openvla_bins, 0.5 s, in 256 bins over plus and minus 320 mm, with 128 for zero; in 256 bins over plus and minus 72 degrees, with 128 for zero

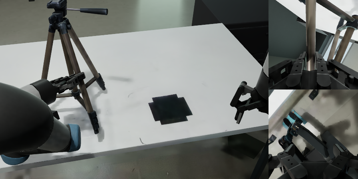R 280 85 661, -1 75 66, 84 36 -40, 85. L -179 -39 928, 63 -38 68, -73 1 69, 19. Camera 804, 0 -77 -64

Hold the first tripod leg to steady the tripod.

128 128 128 128 128 128 255 127 133 132 136 127 134 0
